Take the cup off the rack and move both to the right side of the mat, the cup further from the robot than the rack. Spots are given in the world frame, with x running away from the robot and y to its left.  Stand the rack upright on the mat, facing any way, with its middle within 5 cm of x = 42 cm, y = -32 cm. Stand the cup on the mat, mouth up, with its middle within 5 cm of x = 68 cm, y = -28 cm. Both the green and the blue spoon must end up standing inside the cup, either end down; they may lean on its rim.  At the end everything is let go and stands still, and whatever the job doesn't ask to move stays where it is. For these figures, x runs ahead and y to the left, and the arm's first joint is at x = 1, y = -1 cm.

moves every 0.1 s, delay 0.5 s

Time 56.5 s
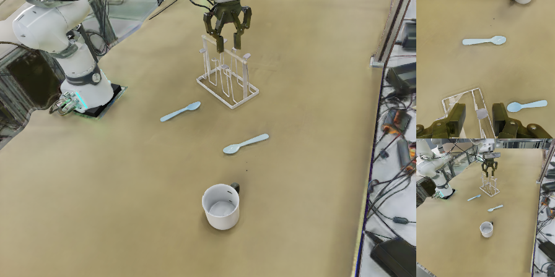C548 R500630454497598478407489464037e389521471

R486503533509492499500
R486504527507493499500
R486504522506494499500
R487503519506495499500
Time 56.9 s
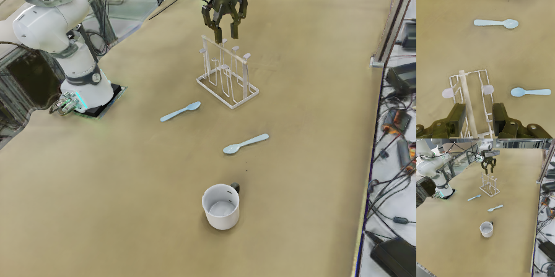C548 R498629465498599487411493455037e386520474

R487502518505496499500
R488501516505496499500
R488501516505496499500
R488502516505496499500
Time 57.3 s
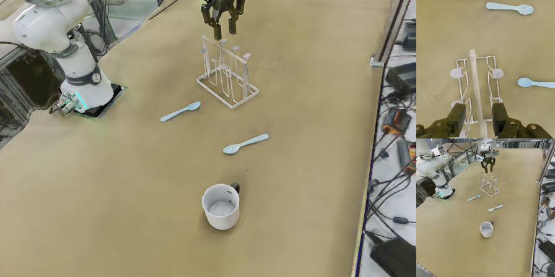C548 R498631473499600493414496448037e386520475

R488501515504497499500
R489500512504498499500
R489499510503498499500
R490498508503498499500
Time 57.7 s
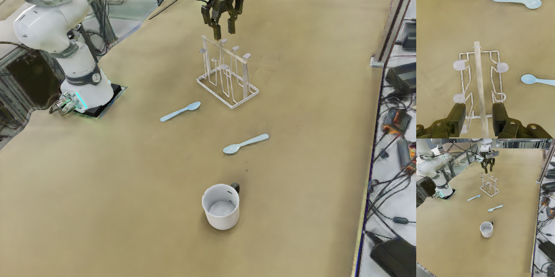C548 R497632476499600496416497446037e386520475

R490498508503499499500
R490498508
R490498508
R490498507
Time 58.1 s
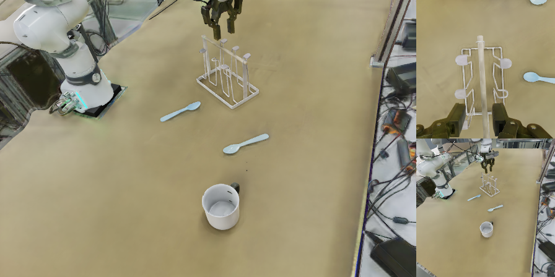C548 R497633478499600498417498444037e386520475

R490498507
R490498505
R491497504
R492497504
R492497504
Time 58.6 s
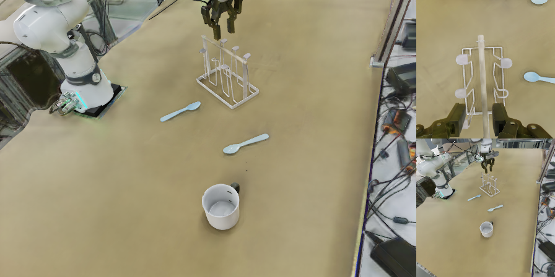C548 R497633478499600499417499444037e385520475

R492497504
R492497504
R492497504
R492498504
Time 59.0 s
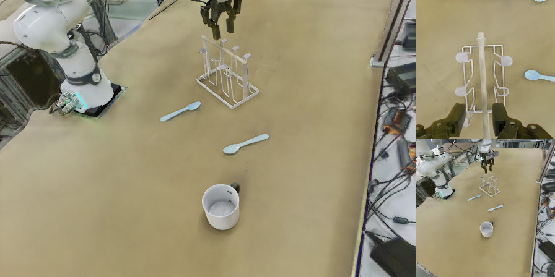C548 R496633479500600499417499444037e385520475

R493498503
R495498501
R497499501
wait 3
R499510499500499500500
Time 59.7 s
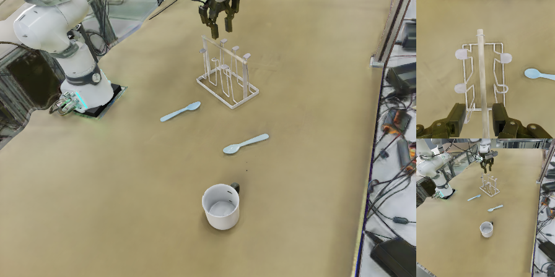C548 R495633479500600500417500444037e383519476

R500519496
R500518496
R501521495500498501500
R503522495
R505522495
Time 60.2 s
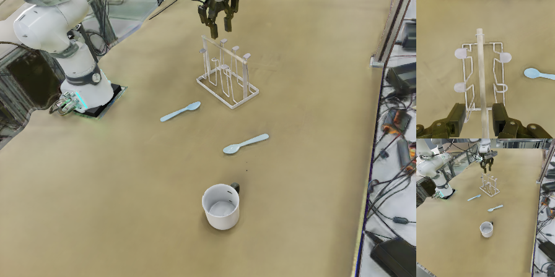C548 R495633480500600500418500443037e383519476

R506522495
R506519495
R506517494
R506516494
